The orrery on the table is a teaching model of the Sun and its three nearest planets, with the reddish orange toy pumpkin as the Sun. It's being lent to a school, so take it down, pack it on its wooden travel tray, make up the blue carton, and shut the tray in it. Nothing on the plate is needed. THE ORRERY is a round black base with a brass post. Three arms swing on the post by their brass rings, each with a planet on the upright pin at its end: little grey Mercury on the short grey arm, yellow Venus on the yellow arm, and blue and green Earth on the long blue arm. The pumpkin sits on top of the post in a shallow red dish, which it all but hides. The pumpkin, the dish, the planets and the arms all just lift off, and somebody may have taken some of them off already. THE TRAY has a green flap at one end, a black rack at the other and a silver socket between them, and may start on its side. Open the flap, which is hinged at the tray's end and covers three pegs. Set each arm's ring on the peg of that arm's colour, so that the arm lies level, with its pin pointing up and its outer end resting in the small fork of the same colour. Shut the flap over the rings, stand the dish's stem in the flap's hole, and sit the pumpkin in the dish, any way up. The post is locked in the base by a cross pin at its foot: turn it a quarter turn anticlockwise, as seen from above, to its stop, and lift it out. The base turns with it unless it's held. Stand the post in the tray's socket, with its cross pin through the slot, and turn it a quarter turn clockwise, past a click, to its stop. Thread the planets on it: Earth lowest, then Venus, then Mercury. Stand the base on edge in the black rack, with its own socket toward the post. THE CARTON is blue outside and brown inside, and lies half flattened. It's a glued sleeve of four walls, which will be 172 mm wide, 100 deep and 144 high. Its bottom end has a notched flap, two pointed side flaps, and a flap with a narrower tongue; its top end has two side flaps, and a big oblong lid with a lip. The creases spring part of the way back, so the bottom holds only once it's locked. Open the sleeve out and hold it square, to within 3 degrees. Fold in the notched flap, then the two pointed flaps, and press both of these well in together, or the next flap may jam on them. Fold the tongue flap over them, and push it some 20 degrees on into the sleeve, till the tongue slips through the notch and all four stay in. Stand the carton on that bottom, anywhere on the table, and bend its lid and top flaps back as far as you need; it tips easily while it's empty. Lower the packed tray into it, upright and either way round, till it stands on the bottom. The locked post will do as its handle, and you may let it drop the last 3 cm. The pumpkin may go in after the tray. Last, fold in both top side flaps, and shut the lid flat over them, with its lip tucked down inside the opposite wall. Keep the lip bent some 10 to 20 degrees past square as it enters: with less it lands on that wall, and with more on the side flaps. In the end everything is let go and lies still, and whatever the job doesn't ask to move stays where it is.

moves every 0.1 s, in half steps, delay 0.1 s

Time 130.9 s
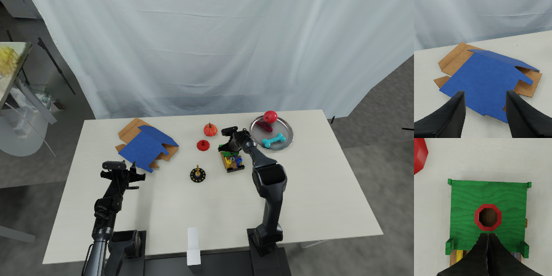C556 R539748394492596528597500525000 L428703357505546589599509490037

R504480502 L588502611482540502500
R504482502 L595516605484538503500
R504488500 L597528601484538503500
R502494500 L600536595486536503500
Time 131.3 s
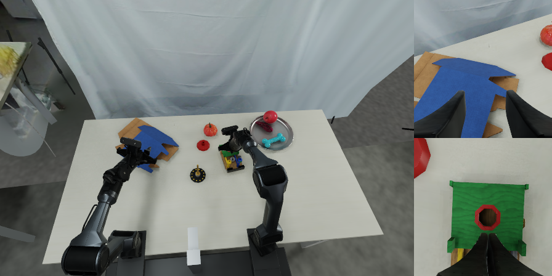C556 R539745395492595529597500525000 L442705376521556580595508469037

L602542592486534503500
L605550582486534503500
L608558574486532501500
L608566566488532501500
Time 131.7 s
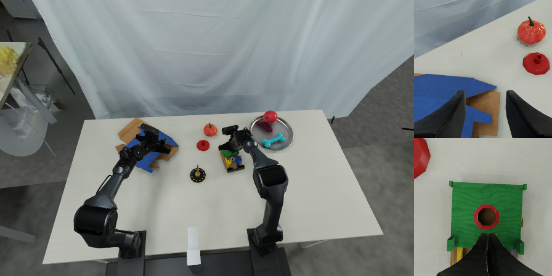C556 R539745395492595529597500525000 L458714391534562571588507452037

L609570560488532501500
L610574550490530501500
L610578544490530499500
L609584534490528499500
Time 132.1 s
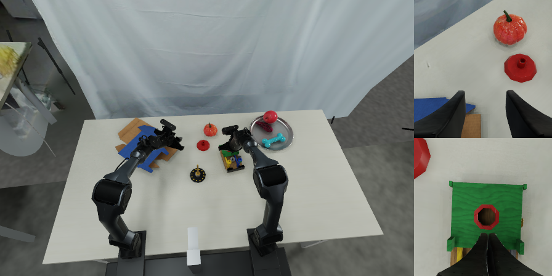C556 R539745395492595529597500525000 L474727401543567561579505439037

L608588530490528499500
L598580521492526499500
L591572516492524499500
L569550510494518499500
